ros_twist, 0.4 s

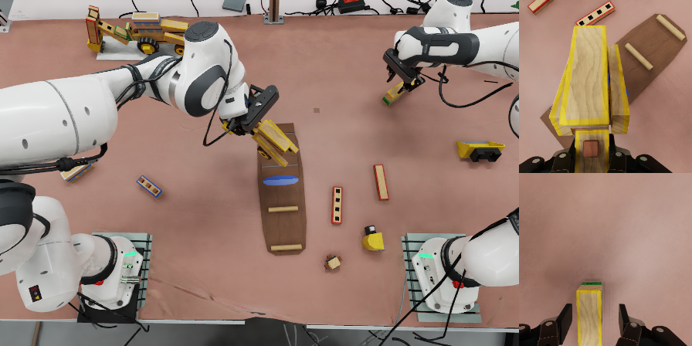R 595 -429 94, -5 8 -100, 83 56 0, 54. L 356 63 248, -11 -26 -96, -78 62 -8, 32. Camera -49 27 1057, 31 3 -95, 0 -100 -3

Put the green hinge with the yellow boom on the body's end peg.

right_twist: {linear: {x: 0.000, y: 0.000, z: 0.000}, angular: {x: -0.01, y: 0.00, z: 0.00}}
right_gripper: {position: 0.054}
left_twist: {linear: {x: 0.000, y: 0.000, z: 0.000}, angular: {x: 0.00, y: 0.00, z: 0.00}}
left_gripper: {position: 0.000}
